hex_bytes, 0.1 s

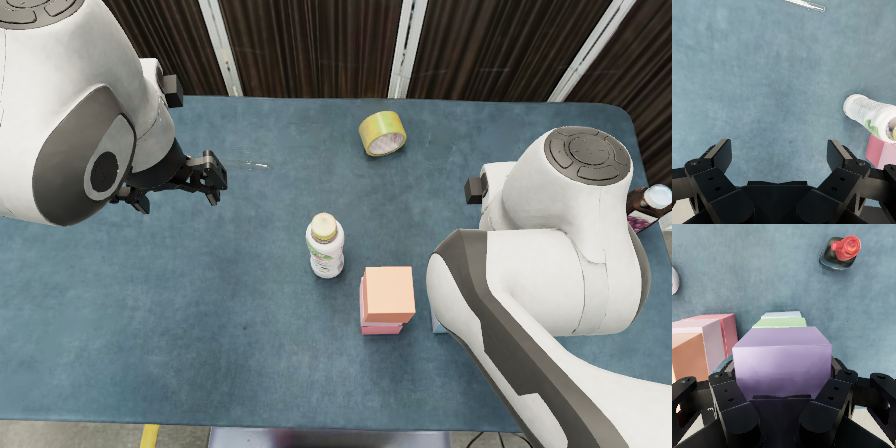R 214 657 191, 2 100 -3, 100 -2 2, 67. L -213 564 267, 0 100 -1, 99 0 14, 85. Camera 869, 0 92 38, 100 0 0

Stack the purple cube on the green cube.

8038027FB800800800AE9800800800800800800011
